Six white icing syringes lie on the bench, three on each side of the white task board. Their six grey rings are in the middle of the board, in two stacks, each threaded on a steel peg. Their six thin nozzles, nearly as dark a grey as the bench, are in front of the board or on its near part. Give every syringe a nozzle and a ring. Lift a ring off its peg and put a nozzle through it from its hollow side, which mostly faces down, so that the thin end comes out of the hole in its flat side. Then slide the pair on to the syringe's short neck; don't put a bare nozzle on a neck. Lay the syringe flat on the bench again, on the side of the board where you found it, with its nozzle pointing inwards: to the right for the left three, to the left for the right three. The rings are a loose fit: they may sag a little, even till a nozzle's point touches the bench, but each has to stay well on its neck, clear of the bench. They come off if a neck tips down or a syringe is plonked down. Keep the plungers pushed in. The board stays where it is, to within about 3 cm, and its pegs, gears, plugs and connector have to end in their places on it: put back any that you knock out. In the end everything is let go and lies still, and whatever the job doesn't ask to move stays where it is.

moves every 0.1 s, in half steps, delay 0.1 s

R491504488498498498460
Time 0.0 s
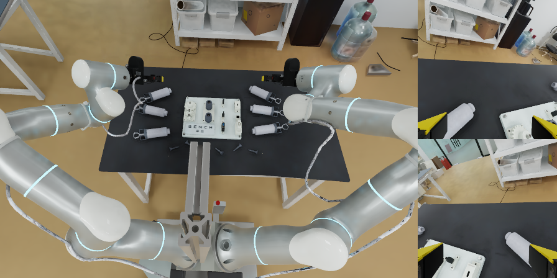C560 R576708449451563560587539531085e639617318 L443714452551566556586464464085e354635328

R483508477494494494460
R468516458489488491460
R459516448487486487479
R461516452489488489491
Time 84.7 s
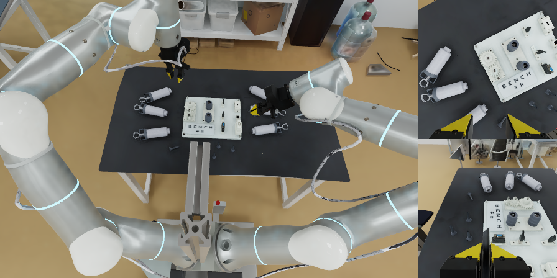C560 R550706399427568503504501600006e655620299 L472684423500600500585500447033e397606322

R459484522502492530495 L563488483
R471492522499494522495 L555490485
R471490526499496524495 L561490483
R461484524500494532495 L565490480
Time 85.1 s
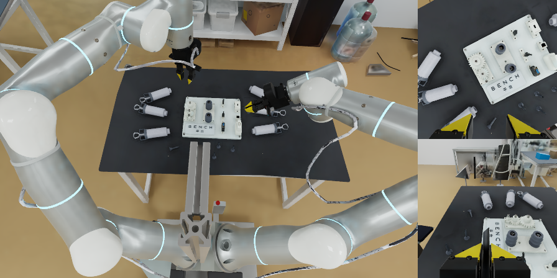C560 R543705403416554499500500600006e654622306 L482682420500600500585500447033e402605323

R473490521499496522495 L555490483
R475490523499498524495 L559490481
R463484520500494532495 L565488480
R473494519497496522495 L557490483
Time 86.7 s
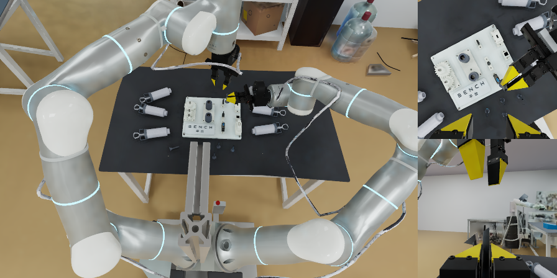C560 R523699412401494488488501599007e653644332 L516678410500600500585500447033e420606327

R492492506500500508495 L514500495
R492492504500498508495 L510502497
R490492507501498510495 L508504498
R490494507499498510495 L506506498
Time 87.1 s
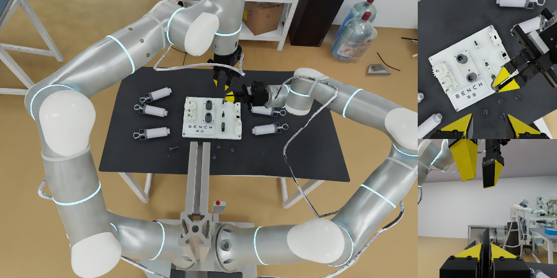C560 R522699413402488487487500599007e653647334 L518679410500600500585500447033e421606327

R494496504498500506495 L504506496
R498494504 L504504496
R498492502 L504504496
R500494502 L502502498
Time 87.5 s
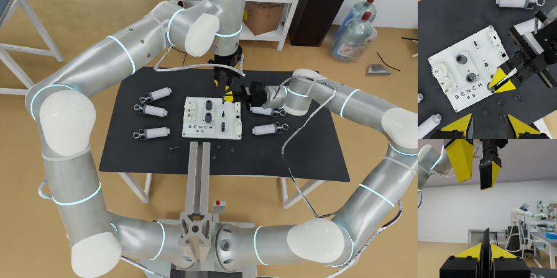C560 R521699414402485487487501599007e652649336 L518679409500600500585500447033e421606328

R500494502
R500494502
R500496502
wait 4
L502506502500500500485
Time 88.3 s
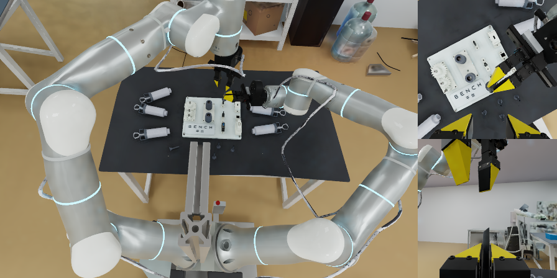C560 R521698414402485487487501599007e652649336 L518680409500600500585500447033e421607328

L504512506500500500484
L511528509498500500491
L515538513
L513544515
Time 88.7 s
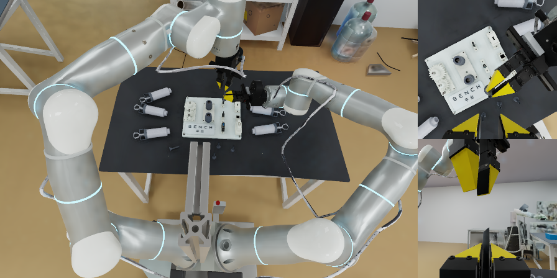C560 R521698414402485487487501599007e652649336 L520683411500600500585499447018e422607329

L511538515
L507528512
L504524506
L502520504
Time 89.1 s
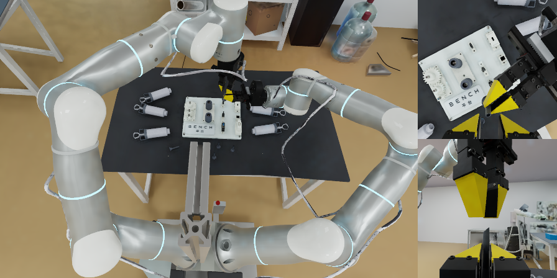C560 R521698414402485487487501599007e652649336 L522689413501600499585499447018e424610332

L500522502
L500516500
L498512500
L500512500
